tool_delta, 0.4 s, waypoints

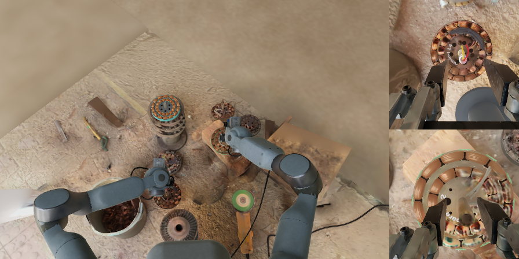R 135 1387 653, -10 90 42, 99 10 3, 37. L -155 1369 404, -1 98 20, 100 0 4, 40. Camera 1558, -1 89 45, 100 1 0

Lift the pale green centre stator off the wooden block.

R498501501500500500499 L503499491500500500501
